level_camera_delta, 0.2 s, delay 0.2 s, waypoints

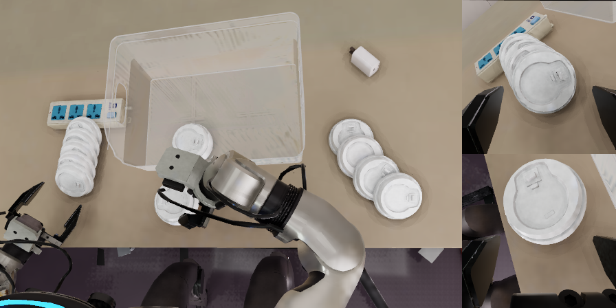R -205 629 99, -59 80 -10, 30 33 89, 81. L -489 643 116, 37 34 87, 74 46 -49, 81. Camera 705, -21 94 27, 98 22 0

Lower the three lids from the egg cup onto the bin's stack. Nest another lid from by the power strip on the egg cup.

R499498498498499501501 L500501500500500499501
